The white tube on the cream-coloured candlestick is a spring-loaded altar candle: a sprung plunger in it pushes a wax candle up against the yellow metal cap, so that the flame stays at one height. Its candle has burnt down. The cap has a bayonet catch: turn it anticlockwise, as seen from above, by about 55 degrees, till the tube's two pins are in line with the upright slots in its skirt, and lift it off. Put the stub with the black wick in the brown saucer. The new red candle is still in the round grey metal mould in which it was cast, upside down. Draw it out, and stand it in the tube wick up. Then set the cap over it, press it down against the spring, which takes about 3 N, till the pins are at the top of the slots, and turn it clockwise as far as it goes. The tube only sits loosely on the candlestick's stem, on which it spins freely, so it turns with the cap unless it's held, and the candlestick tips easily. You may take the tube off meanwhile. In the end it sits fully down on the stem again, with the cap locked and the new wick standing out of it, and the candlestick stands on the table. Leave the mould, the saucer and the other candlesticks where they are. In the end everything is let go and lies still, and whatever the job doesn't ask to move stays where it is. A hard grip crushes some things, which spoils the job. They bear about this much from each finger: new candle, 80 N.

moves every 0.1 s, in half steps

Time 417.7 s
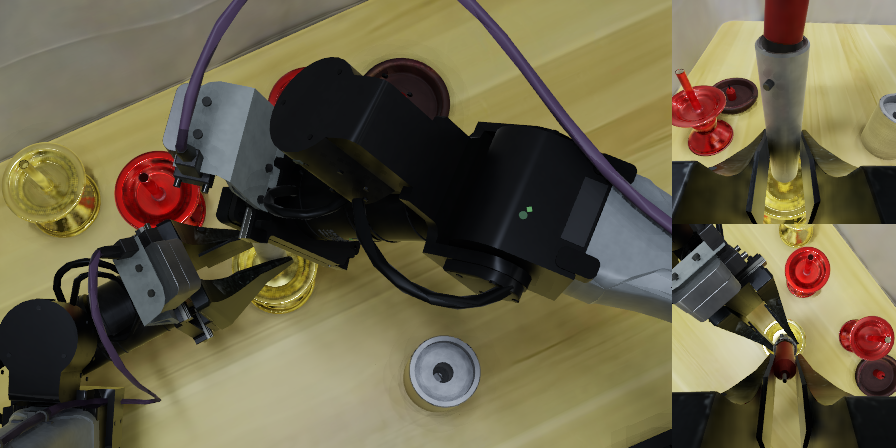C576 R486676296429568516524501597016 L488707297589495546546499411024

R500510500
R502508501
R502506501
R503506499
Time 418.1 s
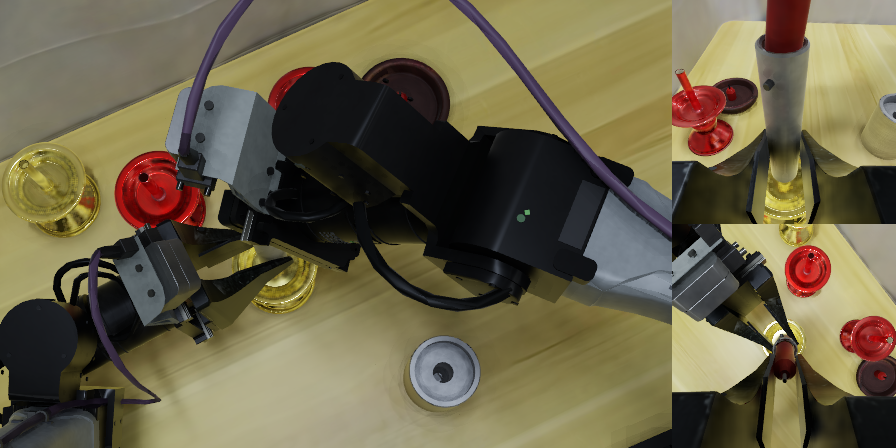C576 R486678296429568517524501597016 L488707297589495546546499411024

R506506499
R506508499
R504510498
R502514497498500496490
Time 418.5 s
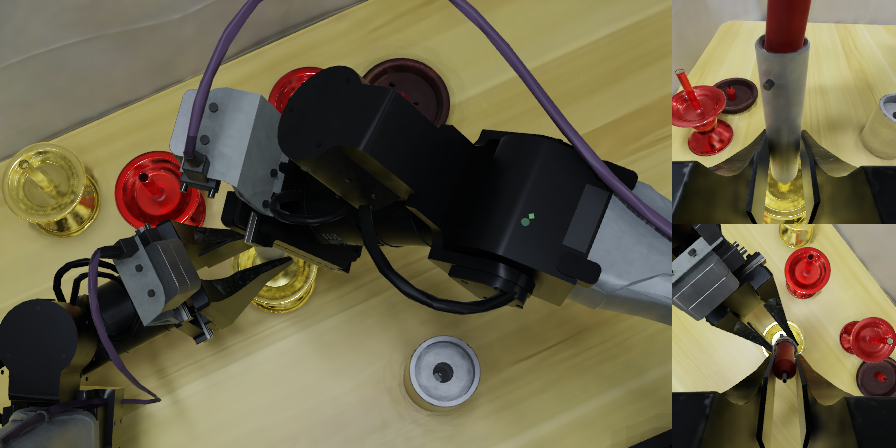C576 R486678296428567517524501597016 L488707297589495546546499411024

R501516498497500493490
R500516500496500491490
R500520500496500488490
R497520501495500485490
R497522501494500482490
R496526502495500481490
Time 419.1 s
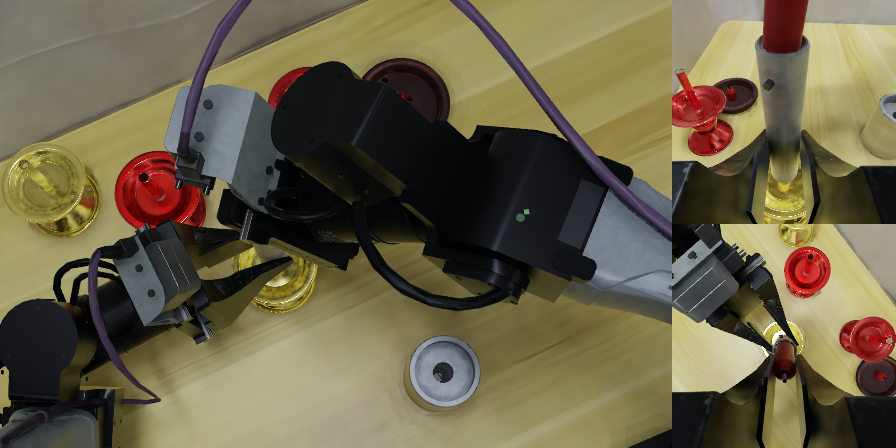C576 R486678296429568517524501597016 L488707297589495546546499411024

R499528502494500482490
R499526502495500485490
R499524502497500486490
R500522500497500489490
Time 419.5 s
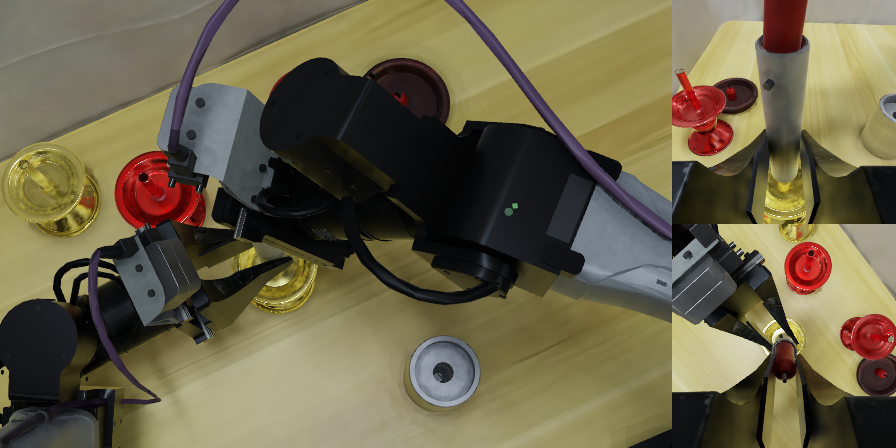C576 R485678296431570516524501597016 L488707297589495546546499411024

R500522500497500489490
R500520500499500490490
R502514501500500493490
R503508499
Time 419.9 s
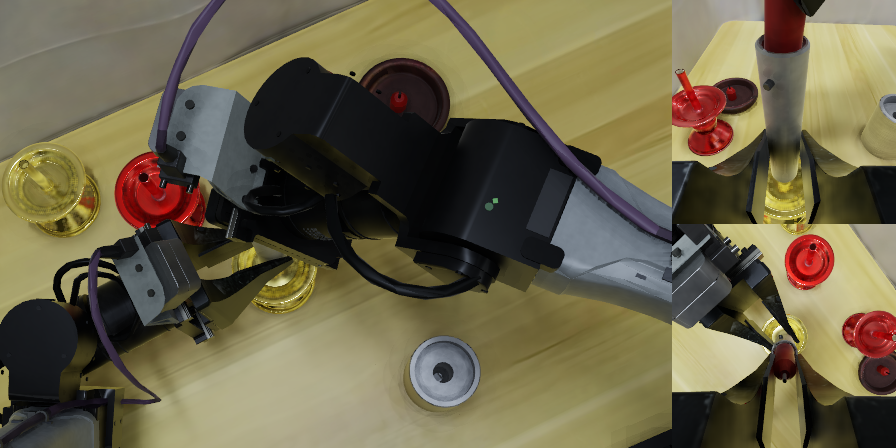C576 R485681296433573515524502597016 L488707298589495546546499411024

R503504499
R503502499
R503502499
R503502499
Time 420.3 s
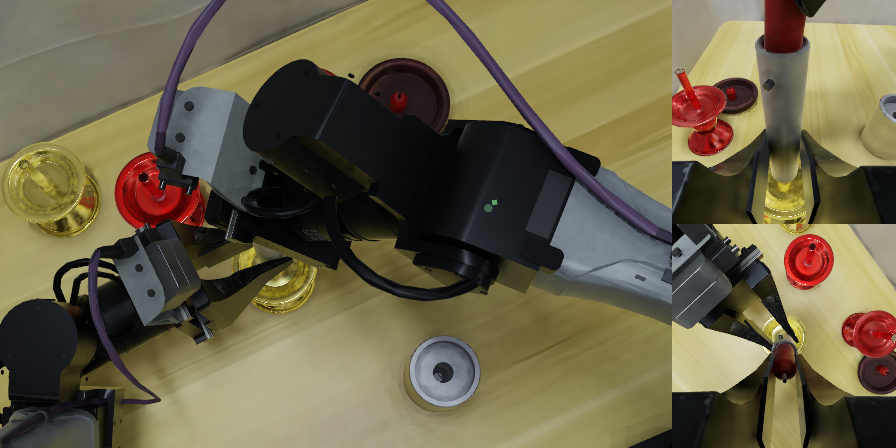C576 R485681296433573516524501597016 L488707298589495546546499411024

hold
R503502499
R503502499
R503502499
R502502501
hold
R503502499498500499540
R503502499498500499540
R500500500498500499540
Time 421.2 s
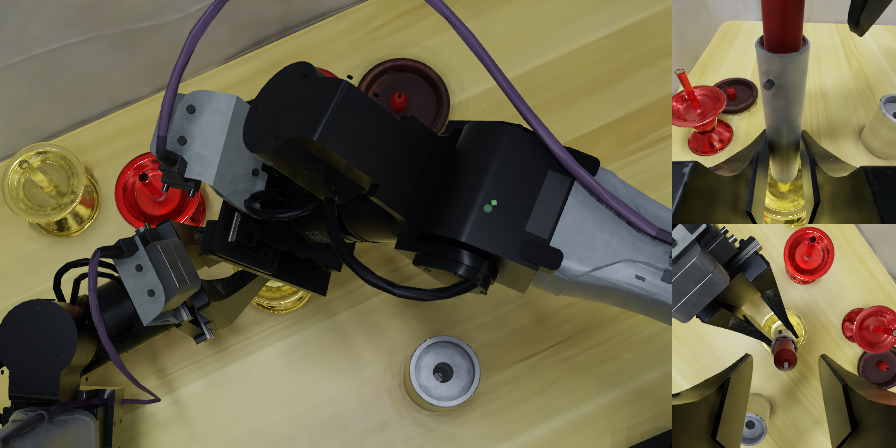C576 R486681296435575515524501597056 L488707298589495546546499411024

R494496501500500504516
R493494503500500504511
R492494502
R493494500
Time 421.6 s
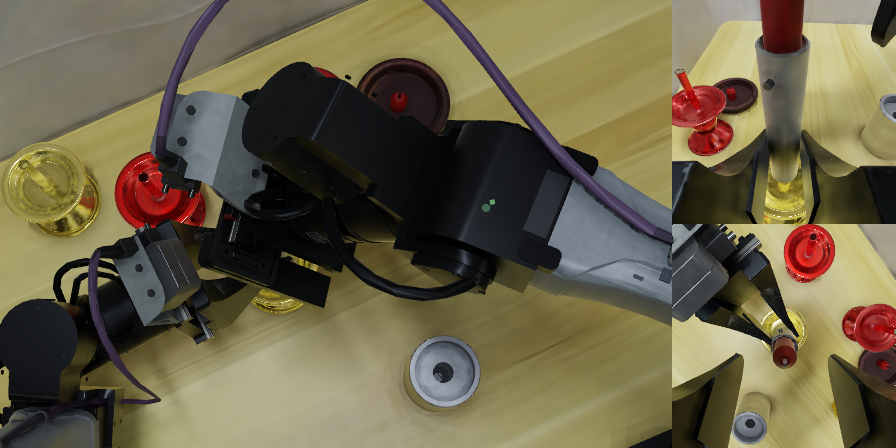C576 R486682296436575515524501597069 L488707298589495546546499411024

R493494500
R493494500
R493494500
R493494500
R497492501
R500492500
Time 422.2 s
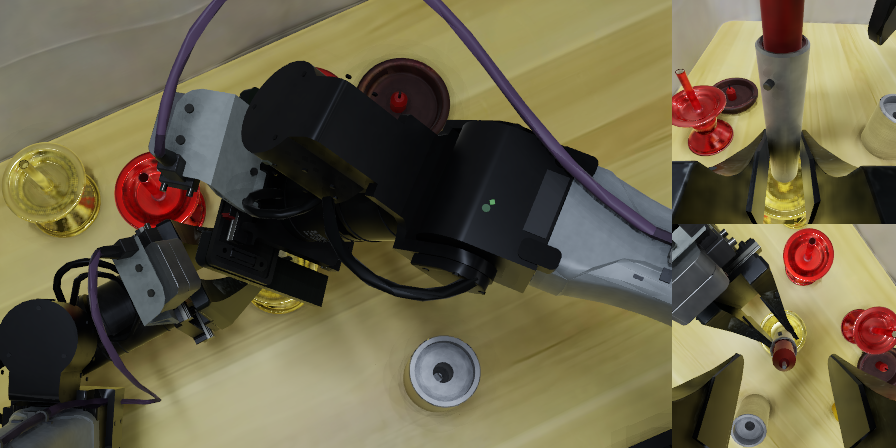C576 R486681296435574516524501597069 L488707298589495546546499411024

R512482496
R523472493
R537460493
R553450490499504502500
R577452501499514502500
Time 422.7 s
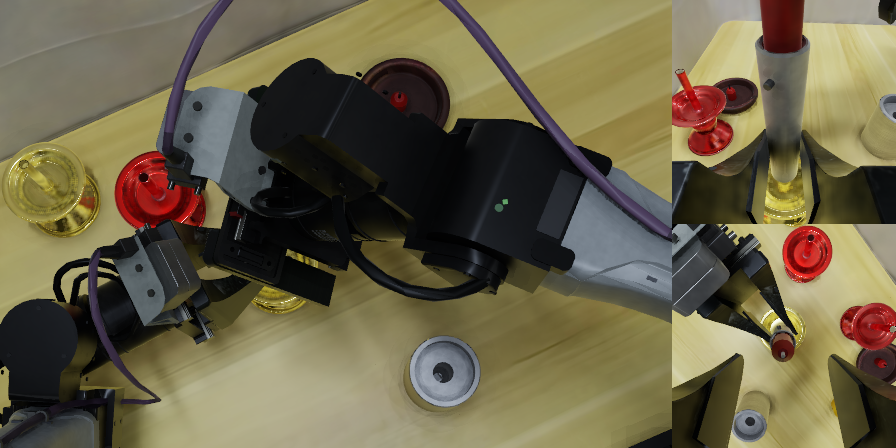C576 R488679296435574516525500597069 L488707298589495546546499411024

R593458513498524499500
R606482526498534496500
R613514530492542490500
R596530524491538488500
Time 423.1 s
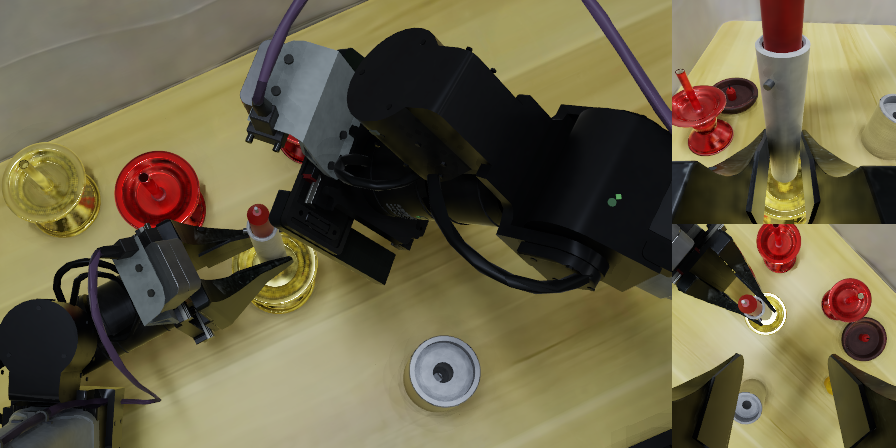C576 R500673301435571526538501592069 L488707298589495546546499411024

R592534526491540488500
R594536527492544490500
R581530521494538491500
R576538521495542492500
